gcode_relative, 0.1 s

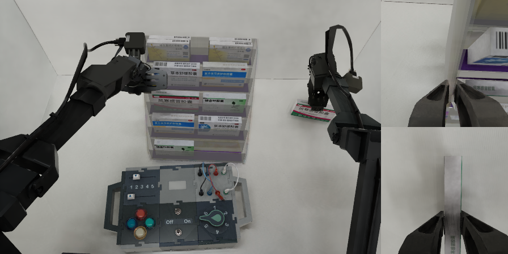R 563 -391 75, -2 -26 -96, -98 20 -4, 16. L 494 153 232, 46 -1 -89, -1 -100 1, 4. Camera 14 7 862, 49 2 -87, 3 -100 0

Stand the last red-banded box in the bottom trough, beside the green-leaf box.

T1 G91 G1 X1.9 Y1.2 Z2.9 A0.0 B-0.6 C0.0 S11.5
T2 G91 G1 X-0.2 Y0.2 Z-0.6 A0.0 B0.1 C-0.3 S0.0
